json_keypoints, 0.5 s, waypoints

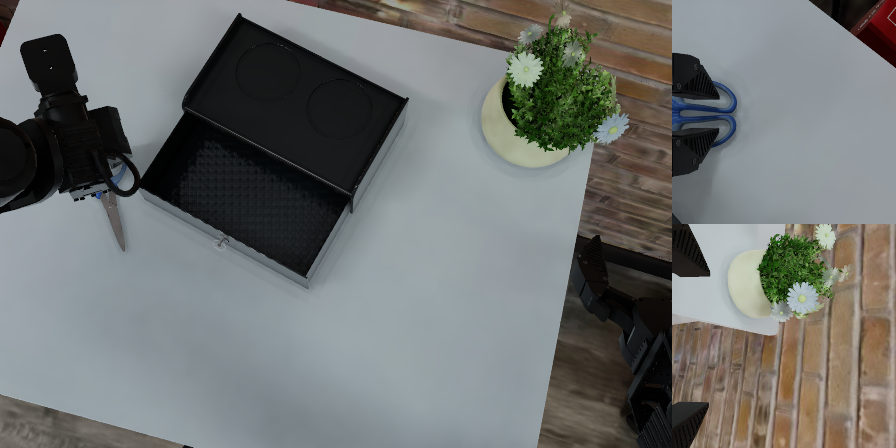R 478 -218 130, 81 15 -57, 17 -98 -2, 108. L 410 438 23, 12 27 -96, 61 -78 -14, 28. Camera 157 37 1010, 26 8 -96, 30 -95 0
{"right": {"points": [380.9, -235.8, 197.8, 466.9, -154.6, 130.8, 489.0, -280.4, 128.6]}, "left": {"points": [395.8, 405.5, 137.2, 424.9, 419.0, 19.1, 395.6, 456.4, 25.9]}}

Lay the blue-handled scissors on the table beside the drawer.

{"left": {"points": [392.9, 400.7, 156.9, 423.9, 411.3, 38.3, 390.6, 454.0, 46.0]}}
